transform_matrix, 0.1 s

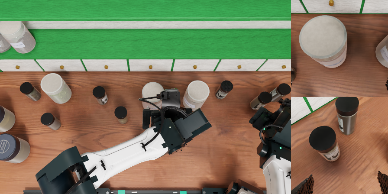R 263 -387 120, 63 -38 -67, -54 -84 -2, 71. L 275 -27 150, 70 7 -72, 4 -100 -7, 102. Camera 31 32 906, 36 0 -93, 0 -100 0
right matrix: 0.557 -0.536 0.634 0.263 -0.375 -0.844 -0.384 -0.387 0.741 -0.024 -0.671 0.120; gripper: 0.071
left matrix: 0.718 0.037 0.695 0.275 -0.019 -0.997 0.072 -0.027 0.696 -0.065 -0.715 0.150; gripper: 0.102

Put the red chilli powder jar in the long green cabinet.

right matrix: 0.563 -0.347 0.750 0.252 -0.205 -0.938 -0.280 -0.382 0.800 0.004 -0.600 0.104; gripper: 0.072
left matrix: 0.540 0.252 0.804 0.276 0.118 -0.967 0.224 -0.030 0.834 -0.026 -0.552 0.167; gripper: 0.103
